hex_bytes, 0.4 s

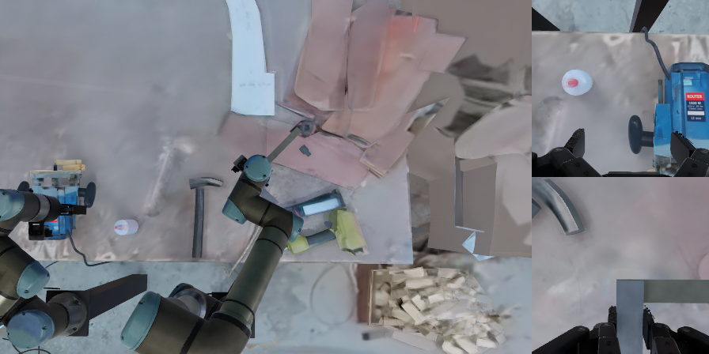R -37 1291 155, -4 100 -3, 70 5 72, 27. L -620 1150 56, 0 100 0, -100 0 0, 87. Camera 1397, 0 99 14, 100 0 0

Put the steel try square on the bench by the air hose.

7A72BD9A47A77EAADEFFF800800800800800800013
